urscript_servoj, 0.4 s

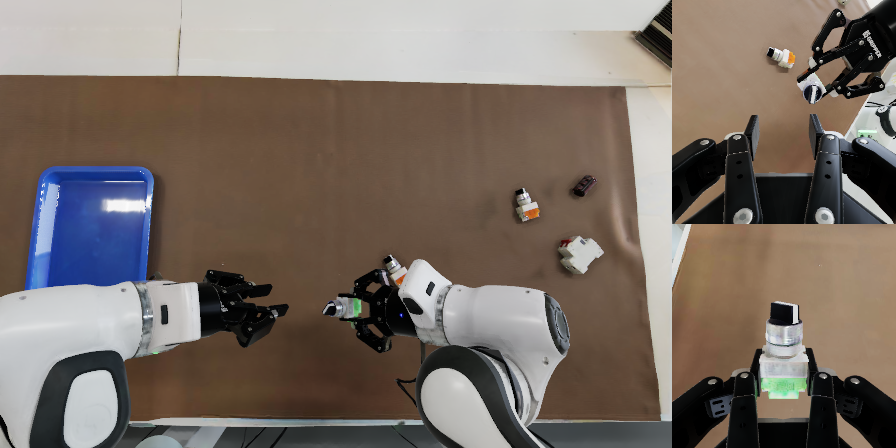R joints 45 -12 -13 -140 57 140 -101, 397 -32 183, -1 69 -72, 100 3 2, 38. L joints -21 -22 -6 -138 -51 127 41, 414 91 264, 5 -67 -74, -62 -60 50, 46. Camera 454 2 875, 14 -2 -99, 0 -100 2
servoj([0.7929, -0.2169, -0.2207, -2.4478, 0.9912, 2.4428, -1.7640]) # right
rq_move(146) # right
servoj([-0.3638, -0.3898, -0.1114, -2.4009, -0.8979, 2.2102, 0.7232]) # left
rq_move(121) # left

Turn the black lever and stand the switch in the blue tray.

servoj([0.7979, -0.1382, -0.2389, -2.3763, 1.0344, 2.3852, -1.8125]) # right
rq_move(254) # right
servoj([-0.4363, -0.3591, -0.1151, -2.4438, -1.0554, 2.2918, 0.8811]) # left
rq_move(139) # left
